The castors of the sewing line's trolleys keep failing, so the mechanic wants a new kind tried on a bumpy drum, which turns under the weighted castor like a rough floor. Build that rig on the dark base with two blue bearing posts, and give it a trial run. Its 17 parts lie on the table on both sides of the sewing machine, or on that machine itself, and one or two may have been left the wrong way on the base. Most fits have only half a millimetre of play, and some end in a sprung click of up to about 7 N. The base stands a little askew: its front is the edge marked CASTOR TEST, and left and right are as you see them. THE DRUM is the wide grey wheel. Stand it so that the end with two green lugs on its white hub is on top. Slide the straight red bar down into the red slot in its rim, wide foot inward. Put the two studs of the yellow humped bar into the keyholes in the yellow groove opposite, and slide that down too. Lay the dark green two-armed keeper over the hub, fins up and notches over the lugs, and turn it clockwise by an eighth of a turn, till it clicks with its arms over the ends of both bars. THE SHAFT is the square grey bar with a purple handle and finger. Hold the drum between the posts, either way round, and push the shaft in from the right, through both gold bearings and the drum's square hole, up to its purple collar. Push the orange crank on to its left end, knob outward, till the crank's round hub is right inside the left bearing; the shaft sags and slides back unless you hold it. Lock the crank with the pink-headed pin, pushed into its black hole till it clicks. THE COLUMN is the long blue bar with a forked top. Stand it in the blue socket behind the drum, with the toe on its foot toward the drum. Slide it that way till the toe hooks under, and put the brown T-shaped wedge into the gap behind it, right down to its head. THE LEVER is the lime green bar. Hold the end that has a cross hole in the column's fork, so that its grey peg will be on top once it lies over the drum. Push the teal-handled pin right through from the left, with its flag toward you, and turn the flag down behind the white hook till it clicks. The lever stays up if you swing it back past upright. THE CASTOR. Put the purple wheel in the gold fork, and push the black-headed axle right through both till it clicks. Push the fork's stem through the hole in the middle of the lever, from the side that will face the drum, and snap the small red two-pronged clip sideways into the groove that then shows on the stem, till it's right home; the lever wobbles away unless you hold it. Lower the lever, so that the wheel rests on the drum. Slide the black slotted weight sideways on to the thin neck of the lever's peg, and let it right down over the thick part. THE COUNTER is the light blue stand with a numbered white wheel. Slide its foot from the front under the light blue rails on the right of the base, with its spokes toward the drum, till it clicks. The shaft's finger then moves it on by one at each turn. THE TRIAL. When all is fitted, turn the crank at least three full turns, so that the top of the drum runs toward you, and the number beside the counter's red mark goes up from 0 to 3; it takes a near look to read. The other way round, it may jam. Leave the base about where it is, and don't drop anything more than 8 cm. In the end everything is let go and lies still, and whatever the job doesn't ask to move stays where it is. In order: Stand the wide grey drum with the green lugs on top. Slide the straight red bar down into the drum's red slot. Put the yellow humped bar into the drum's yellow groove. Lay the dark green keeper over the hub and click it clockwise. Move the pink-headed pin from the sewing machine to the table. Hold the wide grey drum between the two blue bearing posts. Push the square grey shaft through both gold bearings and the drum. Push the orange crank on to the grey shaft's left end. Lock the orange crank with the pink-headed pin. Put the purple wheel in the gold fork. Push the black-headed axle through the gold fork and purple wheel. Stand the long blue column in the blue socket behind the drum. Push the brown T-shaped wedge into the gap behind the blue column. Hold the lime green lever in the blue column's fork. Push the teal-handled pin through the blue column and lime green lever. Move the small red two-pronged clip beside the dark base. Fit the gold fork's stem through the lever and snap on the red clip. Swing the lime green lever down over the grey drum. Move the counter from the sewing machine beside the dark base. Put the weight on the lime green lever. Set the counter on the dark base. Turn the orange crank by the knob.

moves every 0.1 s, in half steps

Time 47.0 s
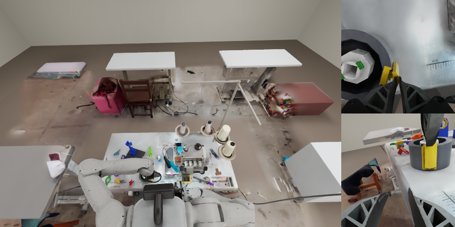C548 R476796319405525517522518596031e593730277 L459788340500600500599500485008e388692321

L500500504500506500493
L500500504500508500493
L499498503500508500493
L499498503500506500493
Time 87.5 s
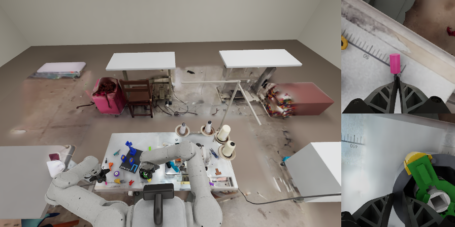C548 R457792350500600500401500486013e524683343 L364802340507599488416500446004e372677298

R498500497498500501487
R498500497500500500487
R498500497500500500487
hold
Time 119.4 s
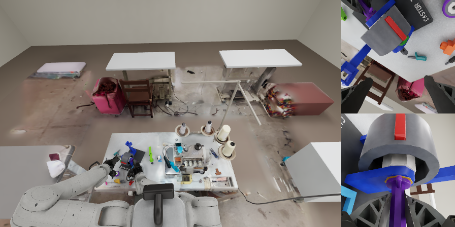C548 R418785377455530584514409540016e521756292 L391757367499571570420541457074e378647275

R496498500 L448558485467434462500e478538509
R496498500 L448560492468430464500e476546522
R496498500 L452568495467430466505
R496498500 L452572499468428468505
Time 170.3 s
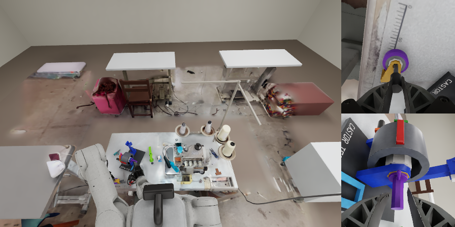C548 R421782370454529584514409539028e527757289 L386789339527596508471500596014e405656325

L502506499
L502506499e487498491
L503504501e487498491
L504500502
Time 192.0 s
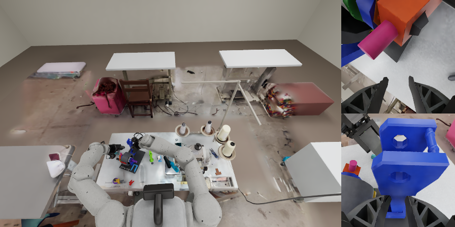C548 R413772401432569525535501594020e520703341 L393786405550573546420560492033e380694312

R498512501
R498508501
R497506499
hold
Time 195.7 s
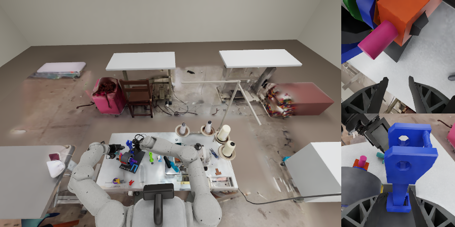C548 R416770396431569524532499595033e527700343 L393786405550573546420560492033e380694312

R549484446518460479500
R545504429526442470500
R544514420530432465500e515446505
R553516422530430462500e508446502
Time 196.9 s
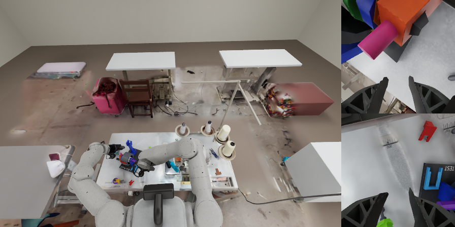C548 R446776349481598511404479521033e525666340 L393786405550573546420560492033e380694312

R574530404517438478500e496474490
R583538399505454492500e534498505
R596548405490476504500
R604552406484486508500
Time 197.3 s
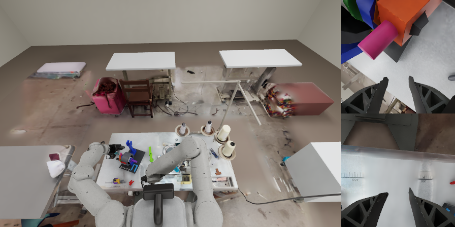C548 R462783331480598509402481492033e530663340 L393786405550573546420560492033e380694312

R613552417483494506500
R615550416483494506500e588534509
R620546427485494502500e593532501
R626544433486494500500
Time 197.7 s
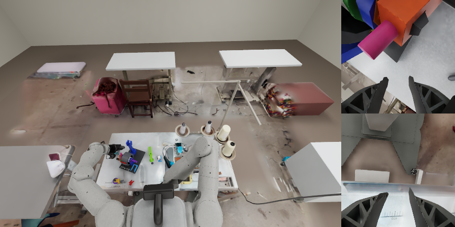C548 R484792317475597499404475489033e548667340 L393786405550573546420560492033e380694312

R632534462491492496500
R642526489495490492500
R639510526504492488500e577464461
R636500547509494487500e573460454
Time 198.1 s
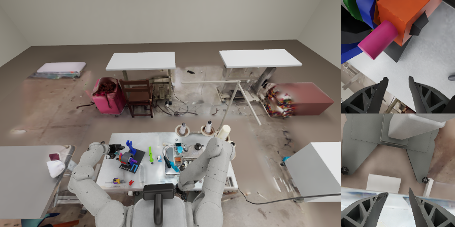C548 R507796315479598495404478482033e560664336 L393786405550573546420560492033e380694312

R629496556511498488500
R631496559511500488500
R633496561512502490500
R635496562514504492500e550470448
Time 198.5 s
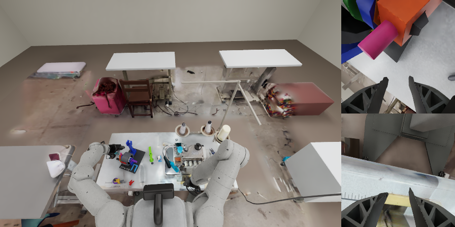C548 R535795328485599504403487478033e571654325 L393786405550573546420560492033e380694312

R636496559514504492500e546476450
R634494560514506492500
R634494560514506492500
R636494559514504492500
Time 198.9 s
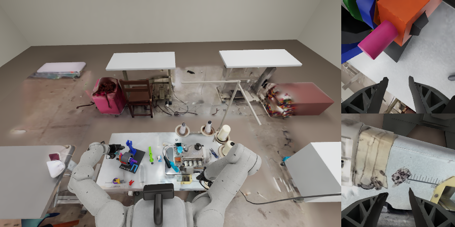C548 R560794340489598514402492479033e578651317 L393786405550573546420560492033e380694312

R637494556514504492500
R637494556515504493500
R619494551513504494500
R605496543510504494500
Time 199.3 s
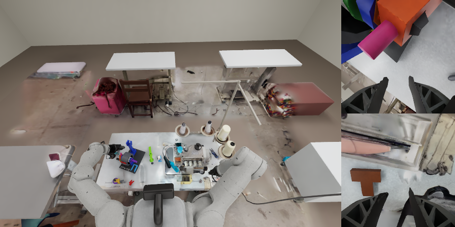C548 R584792350493597523402497481033e582652314 L393786405550573546420560492033e380694312

R573496530507504496500
R551500518504502495500
R525502506e497504507
R512502500
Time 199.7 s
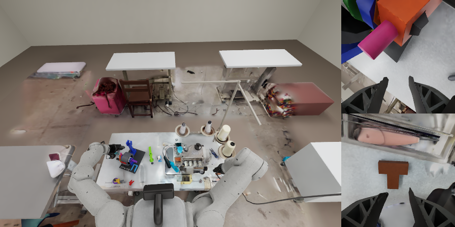C548 R591792354494596526402499481033e583653313 L393786405550573546420560492033e380694312

R507500496
R507500496
R505500497
hold
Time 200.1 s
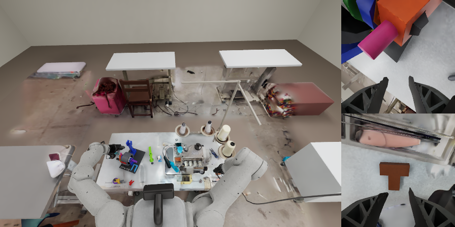C548 R592792354495597526402500482033e584654313 L393786405550573546420560492033e380694312

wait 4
R503512505508502502500
R505524511517502504500
R505540508514502503500
R504548514513502501500
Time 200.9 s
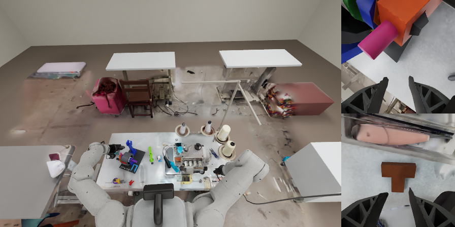C548 R593796355494594534402500483033e587658313 L393786405550573546420560492033e380694312

R498542515508500502500
R496534509
R497518511500500500475
R499506506500500500475
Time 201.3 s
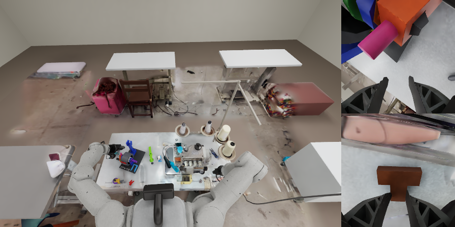C548 R593803358493593537402500483021e589664314 L393786405550573546420560492033e380694312

R498502501500500500485
R500500500500500500490
R500500500500500500490
R500500500500500500490
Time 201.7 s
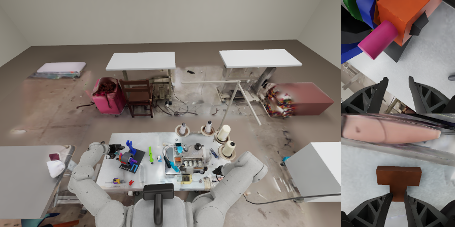C548 R593803358494593537401500483019e589664314 L393786405550573546420560492033e380693312

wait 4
R500488496 L505488492501502502500
R500476493 L509476487499506503500
R498462475 L515446474498512501496
R495454458 L522424463497516502500
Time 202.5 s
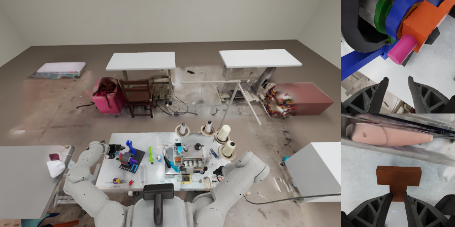C548 R593797355494593537401500483019e588660312 L396780400552575541419559496031e377688308

R484466422 L529396451498520504500
R476480394 L537378446498524504500
R459492408495504503490 L533392458499522503500
R448494443492506503490e478482514 L524418471501516502500
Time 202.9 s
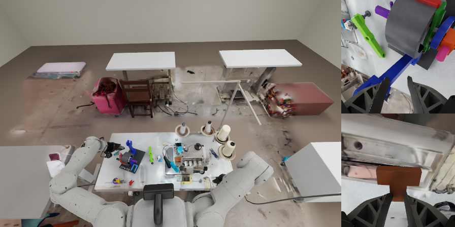C548 R587794338494593536401499484019e587653309 L403760390556578530418557506030e372679298

R443494465492504503490e475486520 L520436468499514503500
R441498462492504503490 L521438466499514503500
R436500469490506504490 L525442465498518501500
R431500480492506505490 L528448461498520501500
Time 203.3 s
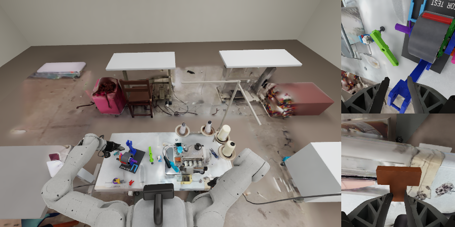C548 R577793332494595531401498488019e583651311 L407751383557579522418556513030e370677293

R429500488492504505490 L530452458498520501500
R428500486490504504490e481500522 L529452456498520504500
R400502487486508504490e477506531 L545464429495532503500
R373504485483510506490 L564480399492544503500
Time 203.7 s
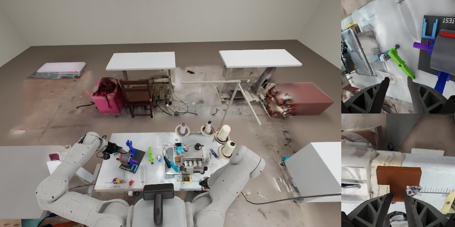C548 R559794330494597523400495496019e580652316 L416743369560580506422556528030e372667290

R355502487482510509490 L564502399491544501500
R355502487482512509490 L556514413493538500500
R354502485483514511490 L538516441494526499495e513472506
R355502483483516511490 L525510461497516499495e516464511
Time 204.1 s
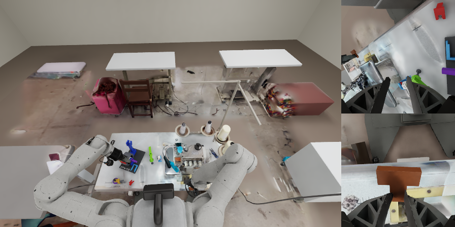C548 R532794327491599511401490509019e578661323 L426745353560579488431558543027e373663290

R357502479484522512490 L507504484499508503500
R358504476487528513490 L501500494
R363494470488540515490
R364482465489548516490e481590533 Le522466512
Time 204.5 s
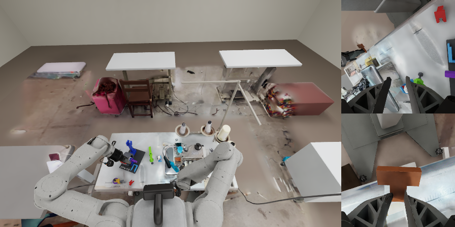C548 R505794323485599506408484536019e572674333 L427745352559580487432558545025e374660291

R374454473489552516490e495580518 Le527458516
R380430478486554518490 L496500498
R390410494486554518490
R397402501486554516490 Le526468515
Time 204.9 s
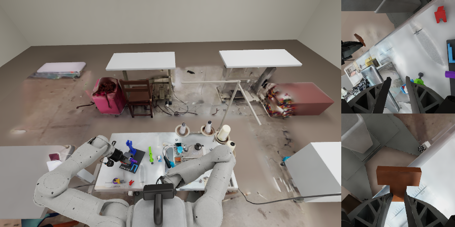C548 R483779320477597504432481571019e570686335 L427745352559580487432558545025e377655292

R398410514481560519490 Le532460520
R397420527476568522490 L496500500
R409442543475574520490e464474518
R414452554471584521490e469502515
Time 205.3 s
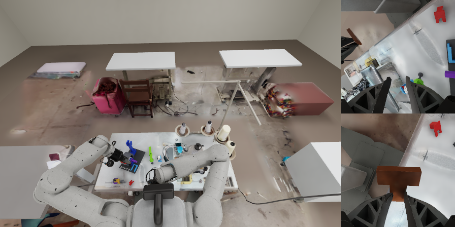C548 R468768322467594500464487592019e565687338 L427745352558580487431557545025e380652294

R413464564464594522490 Le526472515
R415476567459598525490e481550507 Le527470516
R421488566457596525490 L496500500
R428494569460592523490
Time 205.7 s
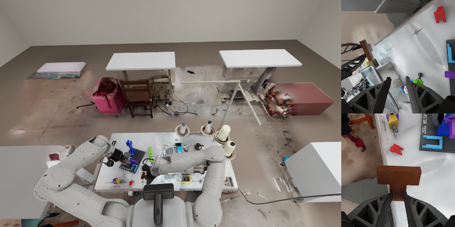C548 R450762336451587503531514594019e561695339 L427745352558580487431557545025e383649296

R437498558464578522490e474536504
R440498547468570520490e473538503
R452498540474556514490 Le518482510
R457498529478546514490 Le518482510
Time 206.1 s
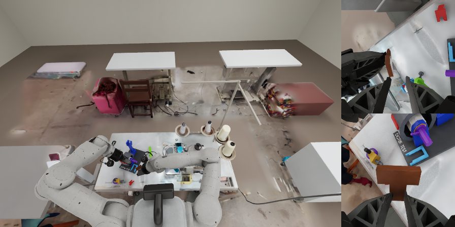C548 R440761344443582510564536568019e557702340 L427745352559580487432558545025e384647296

R472498522485532510490
R482500509490518506490
R490500504495508503490
hold
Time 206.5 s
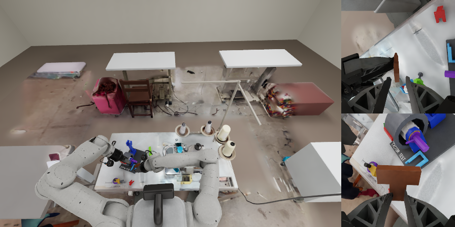C548 R436761348441580513572545553019e555705340 L427745352558580487431557545025e385647297

hold
hold
hold
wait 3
L508510497499498498500
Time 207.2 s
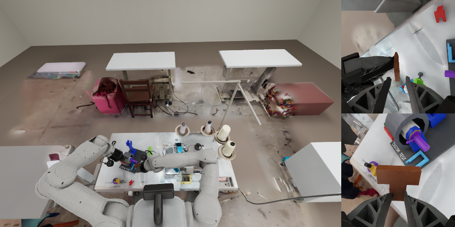C548 R436761348441580513572545553019e554705340 L427745352559580487431558545025e385647297

L515522498496498498500
L523534495
L527540495
L525534491
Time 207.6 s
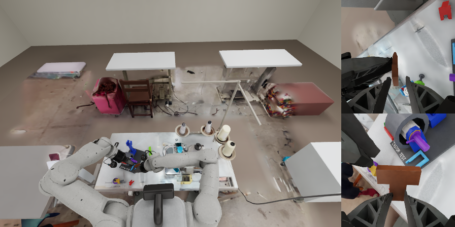C548 R436761348441580513572545553019e554705340 L431751352559579487431559543025e385649300

L521528489
L513516494499500498475
L507506496499500498475
L502502499500500500487
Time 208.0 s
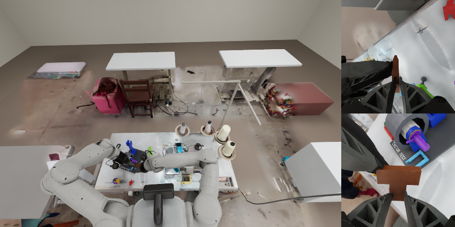C548 R436761348441580513572545553019e554705340 L433754351560579486432559543009e385650302

L502502499500500500492
L502502499500500500492
L502500499500500500492
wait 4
R500500500500500500514
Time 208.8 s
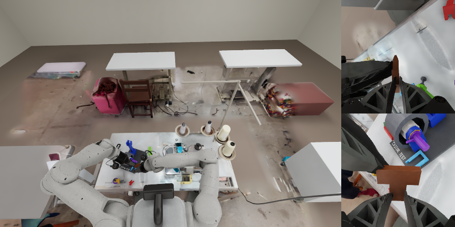C548 R436761348441580513572545553019e554705340 L433754351560579487432559543009e385650301

R500500500500500500514
R500500500500500500511
hold
hold
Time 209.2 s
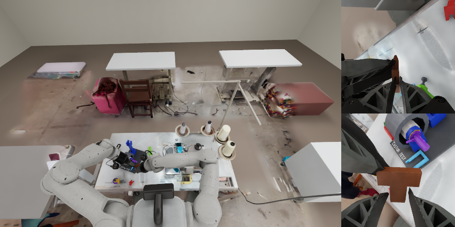C548 R436761348441580513572545553032e554705340 L433754351560579486432559543009e385650301

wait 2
R509490499
R515480498
R526458489 L501498506502494499492
R533444477 L504496514506488499492
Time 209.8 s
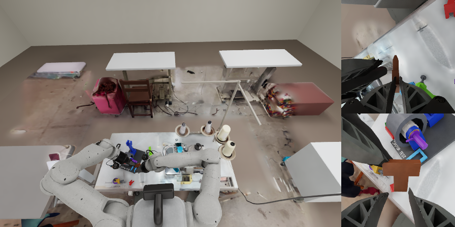C548 R440756346441580512572545552032e557703339 L433754352560579489431559542009e384650300

R520428450 L509492530514474496492
R509420424 L513488544521462492492
R500424417e484490508 L518480559529448489492
R500434429e479492508 L524474572535438488491
